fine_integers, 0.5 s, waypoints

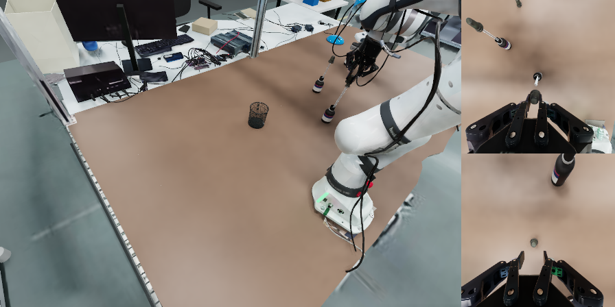R 399 -257 96, 0 0 -100, 100 2 0, 47. L 261 168 268, 9 -1 -100, -100 -2 -9, 21. Camera -57 1143 755, 46 -46 -76, -63 -77 8
39947,-25717,9621,21931,22474,54,4743,26107,16837,26768,-21981,21609,-1055,2087

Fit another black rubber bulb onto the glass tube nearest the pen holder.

40067,-25907,8874,21916,22437,7,4749,26062,16866,26125,-21982,21607,-1062,0
